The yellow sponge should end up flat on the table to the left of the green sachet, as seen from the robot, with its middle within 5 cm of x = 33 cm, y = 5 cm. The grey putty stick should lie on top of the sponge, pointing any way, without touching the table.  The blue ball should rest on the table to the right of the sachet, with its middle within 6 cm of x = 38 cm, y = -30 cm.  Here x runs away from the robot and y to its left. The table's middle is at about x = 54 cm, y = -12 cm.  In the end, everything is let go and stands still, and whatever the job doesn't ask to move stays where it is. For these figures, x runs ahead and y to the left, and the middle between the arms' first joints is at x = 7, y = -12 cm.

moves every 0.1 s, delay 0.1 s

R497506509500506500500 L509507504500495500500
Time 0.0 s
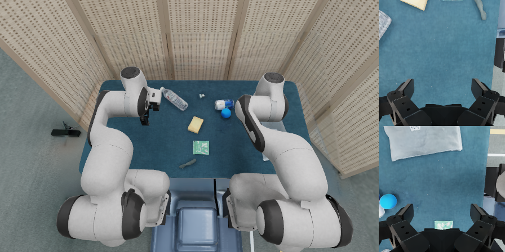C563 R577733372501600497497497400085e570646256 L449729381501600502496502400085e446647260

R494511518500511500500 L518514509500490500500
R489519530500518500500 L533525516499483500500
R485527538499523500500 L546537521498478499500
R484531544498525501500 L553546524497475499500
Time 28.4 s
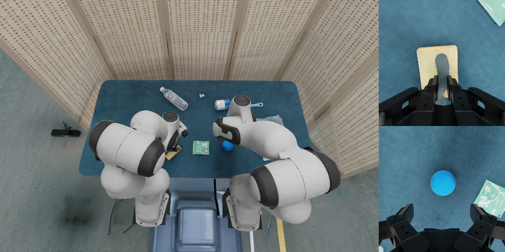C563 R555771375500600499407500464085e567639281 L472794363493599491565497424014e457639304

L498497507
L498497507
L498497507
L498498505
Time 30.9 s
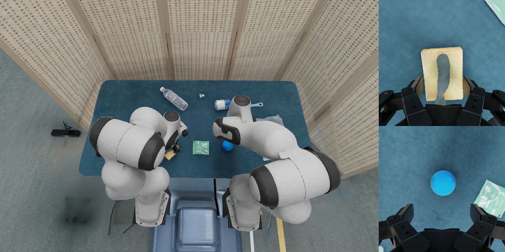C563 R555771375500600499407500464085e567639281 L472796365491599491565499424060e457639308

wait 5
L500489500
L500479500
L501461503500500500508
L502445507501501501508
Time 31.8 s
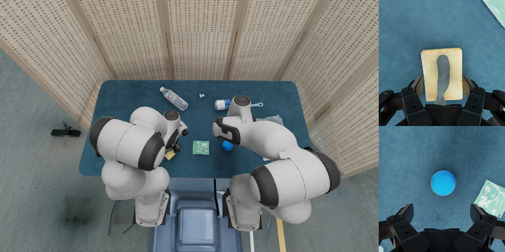C563 R555771375500600499407500464085e567639281 L472795365492599490566498425060e457639306

L505437515503501501519
L508435521504501500511
L510445520503500499517
L511456517501500498507
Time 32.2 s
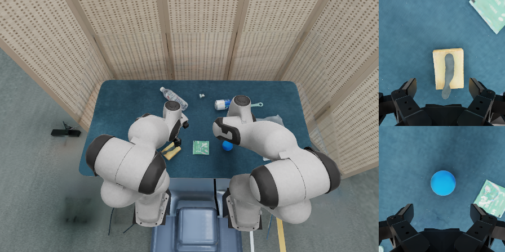C563 R555771375500600499407500464085e567639281 L472780371489599491565500424078e458639292

L510473508500500497506
L509485501499500497500
L506493496499500497500
L505496494
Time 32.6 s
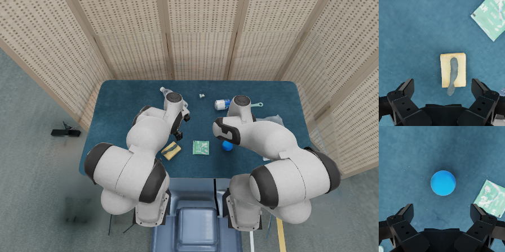C563 R555771375500600499407500464085e567639281 L474772376489599493565502424085e459639287

L505496494
L505496494
L505496495
L504496496
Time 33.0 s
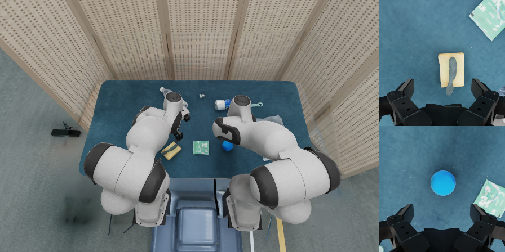C563 R555771375500600499407500464085e567639281 L474772375490599491565500424085e458639287

L502496497
L500497498
L499498499
L498500499
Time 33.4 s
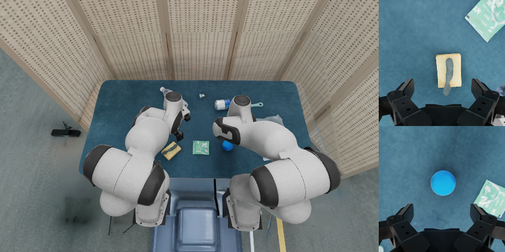C563 R555771375500600499407500464085e567639281 L476771375492599491565499424085e458640285

L498502499
L498503498
L498503498
L499502499
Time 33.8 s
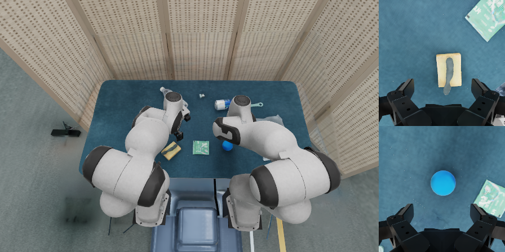C563 R555771375500600499407500464085e567639281 L475770374491599492565499424085e458640285

hold
hold
hold
hold
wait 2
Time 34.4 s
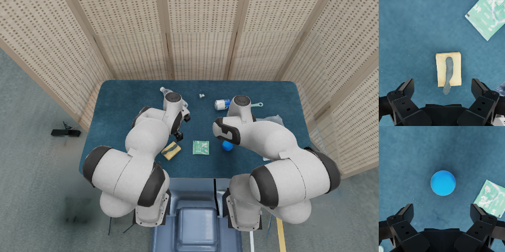C563 R555771375500600499407500464085e567639281 L475771374491599491565499424085e458640285

hold
hold
hold
hold
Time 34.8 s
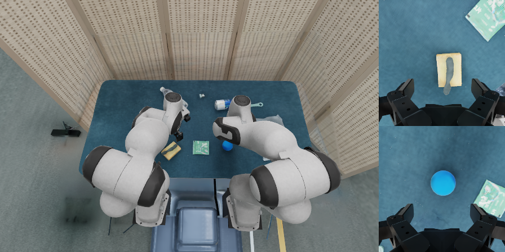C563 R555771375500600499407500464085e567639281 L475771374491599492565499424085e458640285

hold
hold
hold
hold
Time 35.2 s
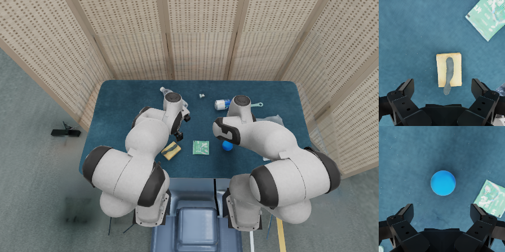C563 R555771375500600499407500464085e567639281 L475771374491599492565499424085e458640285

hold
hold
hold
hold
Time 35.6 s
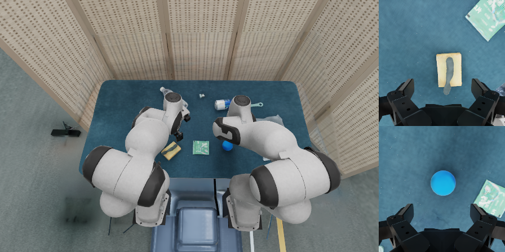C563 R555771375500600499407500464085e567639281 L475771374491599492565499424085e458640285

done
